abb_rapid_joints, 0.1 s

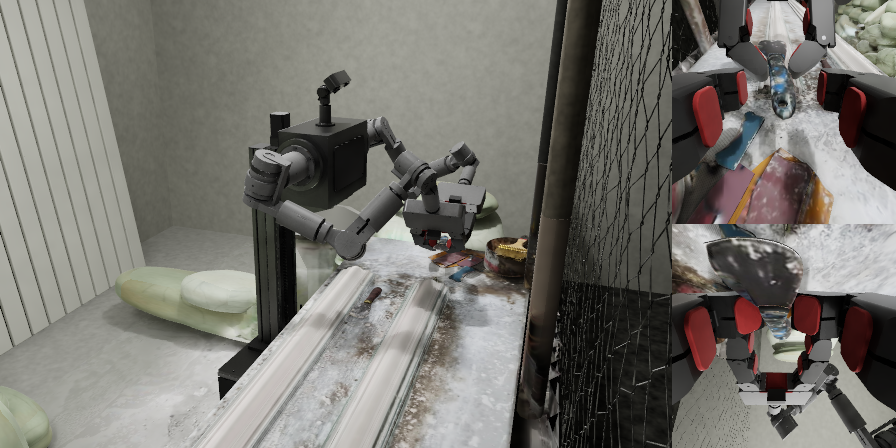R joints 160 -95 59 73 73 -99 -36, 493 18 104, -9 70 -71, -99 -12 0, 3. L joints -112 -64 110 -108 -92 74 52, 492 64 120, 3 -94 -35, -100 -2 -4, 96. Torso joints 514. Base. Head 8 52. Camera 973 -1780 853, -41 85 -34, 90 43 0
T_ROB_R: MoveAbsJ [159.6,-95.1,58.9,72.7,73.0,-99.1,-36.2], vmax, fine, tool0;
T_ROB_R: g_MoveTo 2.9;
T_ROB_L: MoveAbsJ [-111.8,-64.0,109.9,-107.9,-91.5,74.3,52.3], vmax, fine, tool0;
T_ROB_L: g_MoveTo 96.4;
Set_torso [514.3];
Set_base [0.0,0.0,0.0];
Set_head [7.9,51.9];

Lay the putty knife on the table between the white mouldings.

T_ROB_R: MoveAbsJ [159.7,-95.0,59.0,72.7,73.0,-99.1,-36.2], vmax, fine, tool0;
T_ROB_R: g_MoveTo 0.0;
T_ROB_L: MoveAbsJ [-112.1,-62.9,108.6,-107.8,-93.1,75.3,52.4], vmax, fine, tool0;
T_ROB_L: g_MoveTo 105.8;
Set_head [7.9,51.8];
